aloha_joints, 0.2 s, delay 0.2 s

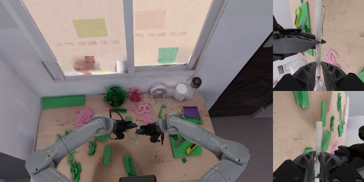R joints -20 -31 -2 -108 -28 -36 17, 373 -21 123, 4 79 -62, 3 61 79, 9. L joints 17 -37 4 -102 32 -30 -17, 412 -11 125, 14 -79 -60, 3 61 -79, 9. Camera 20 5 1246, 50 -3 -87, -6 -100 0
[0.304, -0.654, 0.065, -1.788, 0.555, -0.526, -0.293, 0.11, -0.353, -0.537, -0.034, -1.884, -0.482, -0.624, 0.299, 0.11]

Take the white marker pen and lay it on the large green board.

[0.303, -0.656, 0.064, -1.781, 0.558, -0.538, -0.290, 0.38, -0.354, -0.537, -0.034, -1.884, -0.482, -0.623, 0.299, 0.00]
